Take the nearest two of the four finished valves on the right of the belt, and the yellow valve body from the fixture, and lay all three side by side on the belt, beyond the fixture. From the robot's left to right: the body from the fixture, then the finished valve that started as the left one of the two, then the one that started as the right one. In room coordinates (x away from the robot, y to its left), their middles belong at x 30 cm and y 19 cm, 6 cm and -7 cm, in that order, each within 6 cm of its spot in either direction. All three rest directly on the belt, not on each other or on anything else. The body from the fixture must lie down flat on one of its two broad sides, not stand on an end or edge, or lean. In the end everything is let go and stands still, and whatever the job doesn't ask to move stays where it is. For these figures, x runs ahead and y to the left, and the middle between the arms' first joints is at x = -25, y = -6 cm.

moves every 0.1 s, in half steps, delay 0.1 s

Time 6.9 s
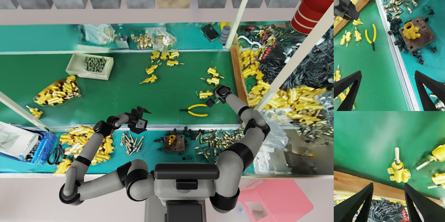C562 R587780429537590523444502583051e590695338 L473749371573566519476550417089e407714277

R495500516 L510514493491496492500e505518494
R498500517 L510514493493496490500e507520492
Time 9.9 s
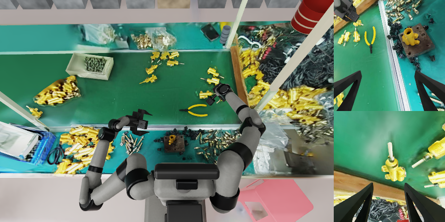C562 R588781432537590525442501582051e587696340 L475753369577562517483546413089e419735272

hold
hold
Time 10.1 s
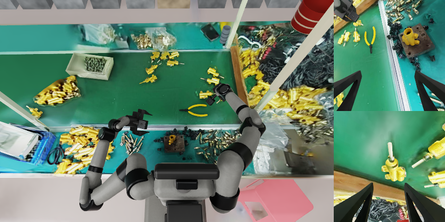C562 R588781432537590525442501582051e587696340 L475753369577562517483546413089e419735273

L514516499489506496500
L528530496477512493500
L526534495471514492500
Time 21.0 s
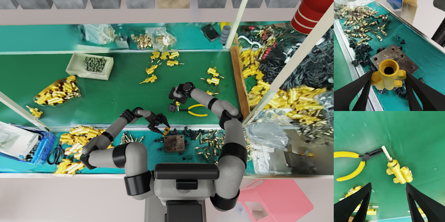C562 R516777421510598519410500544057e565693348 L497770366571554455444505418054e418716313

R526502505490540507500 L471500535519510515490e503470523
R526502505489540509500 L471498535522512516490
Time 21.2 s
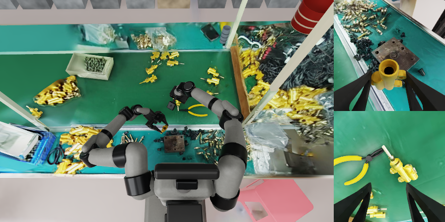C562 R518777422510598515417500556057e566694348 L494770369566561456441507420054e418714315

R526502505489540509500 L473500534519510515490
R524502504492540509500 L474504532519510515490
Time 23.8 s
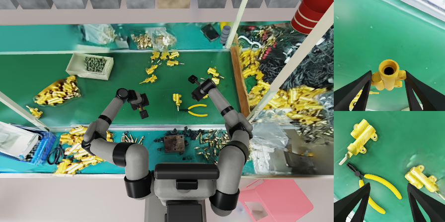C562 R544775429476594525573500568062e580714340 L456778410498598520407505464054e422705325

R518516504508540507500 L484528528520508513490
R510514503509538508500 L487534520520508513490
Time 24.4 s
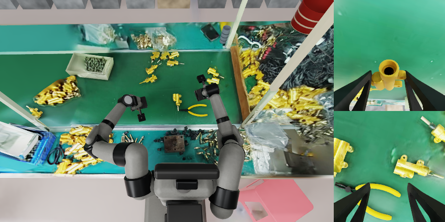C562 R550776431485589543594500533062e572733334 L451787415489593535404499472054e423711323

R518514504510540503500 L501530504
R526520505507532502500 L504520505
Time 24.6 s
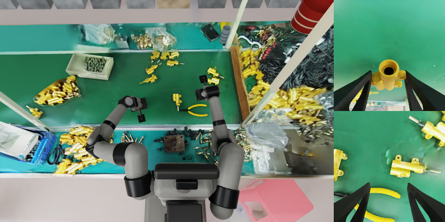C562 R552777432490587549598500520062e566738332 L451790416489593536404499472054e424713324

R536522508506526501500 L504516505
R532516506504516499500 L504508505502498499520
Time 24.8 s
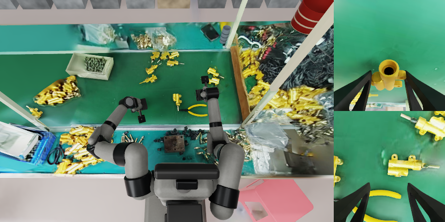C562 R554778433493586551599501511062e562740331 L451792416489593535404499472054e425714324

R514514499502508499500 L501504504503498500520
R505512496 L501502504503498500519
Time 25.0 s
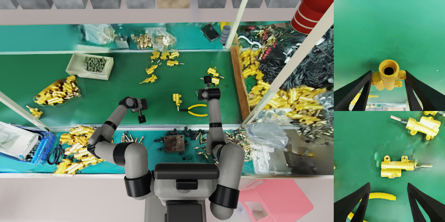C562 R556779433496585553600501507062e561741330 L451792416489593535404499472062e425714324

R504508499e504500499
R506506501
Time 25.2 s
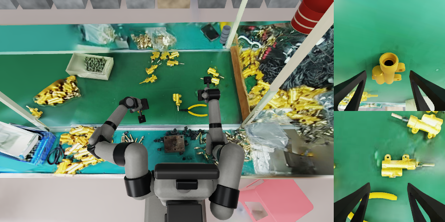C562 R556780433495585553600501507062e561741330 L451792416489593536404499472072e425714324

R507506500
R509506498
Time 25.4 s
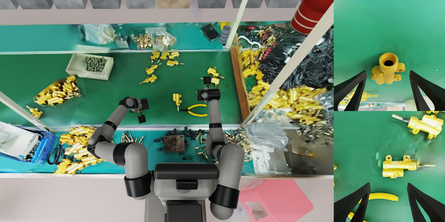C562 R556780433495585553600502506062e561741330 L451793416489593536404499471072e425714324

R506502501 L502476499
R504502499 L502448499
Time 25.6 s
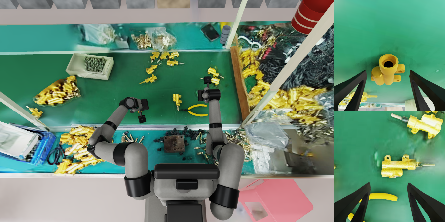C562 R556780433496585553600501506062e561741330 L451793416489593536404500471072e425714324

R504502499 L488434494
L471430495e473470485
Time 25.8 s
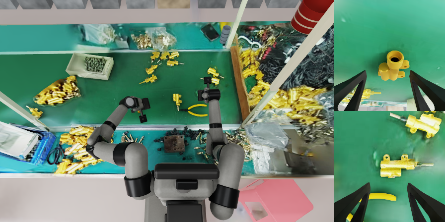C562 R557780433497585553600500506062e561741330 L453788415491593536404502472072e423712323

L459438489e471470479
L451448485
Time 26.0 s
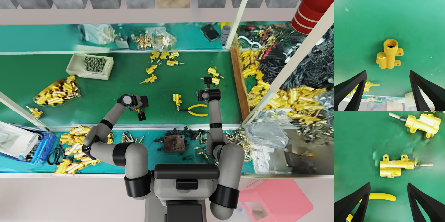C562 R557780433497585553600500506062e561741330 L451780415490592537404502471072e421709321

L443462476
L440460478
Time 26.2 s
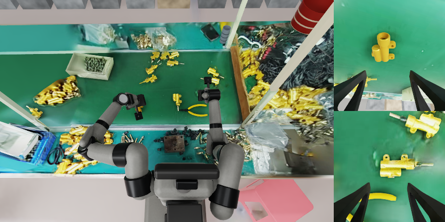C562 R557780433496585553600501506062e561741330 L447777413490592537404501471072e418706319

L463472488
L467472490
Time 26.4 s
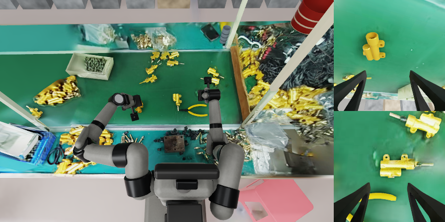C562 R557780433496585553600501506062e561741330 L441774411489593536405500470072e415703317

L471472489
L464470490
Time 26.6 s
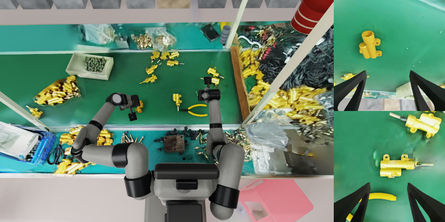C562 R557780433496585553600501506062e561741330 L440773410489593536404500471072e414701316

L472478496
L482482493
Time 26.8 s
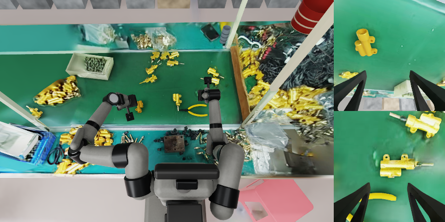C562 R557780433496585553600501506062e561741330 L436770409488593536405500470072e413699314

L488482494
L481480495
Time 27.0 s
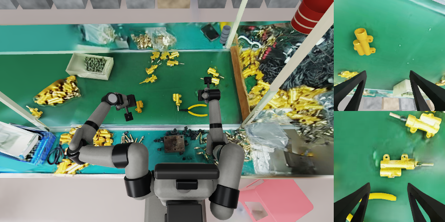C562 R557780433496585553600501506062e561741330 L435770408489593536404500470072e412698313

L483482498
L486482498
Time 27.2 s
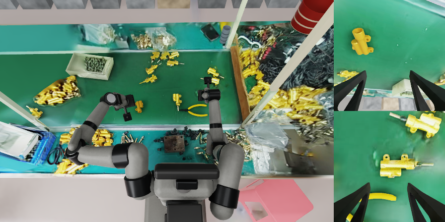C562 R557780433496585553600501506062e561741330 L433769408489593536405500470072e412696313

L490486497
L489484499
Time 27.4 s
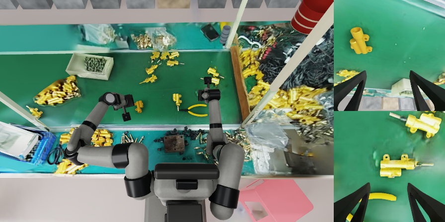C562 R557780433496585553600501506062e561741330 L432768407489593536405500470072e412696312

L489484499
L492484499
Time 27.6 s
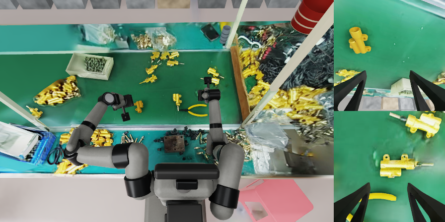C562 R557780433496585553600501506062e561741330 L431767407489593536405500470072e411695312

L494488499
L498490501
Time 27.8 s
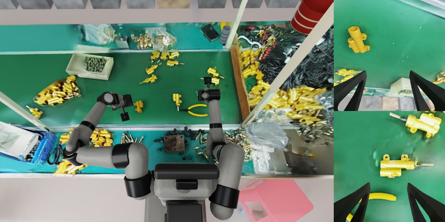C562 R557780433496585553600501506062e561741330 L431767407488593536405500470072e411694312

L498492501
L498492501
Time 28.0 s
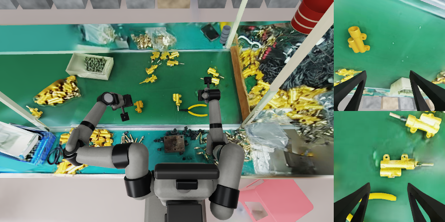C562 R557780433496585553600501506062e561741330 L431767407488593536405500470072e411694312

L498492501
L498492501
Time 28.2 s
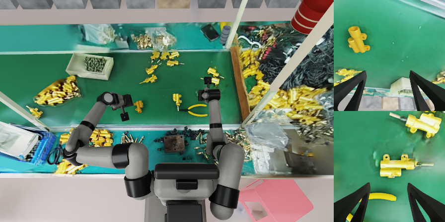C562 R557780433496585553600501506062e561741330 L431766407489593536404500470072e411694311

L500496500
hold
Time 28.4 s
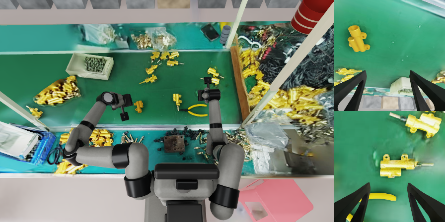C562 R557780433496585553600501506062e561741330 L431766407489593536404500471072e411694311

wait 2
R502522509497498500500
R503540518
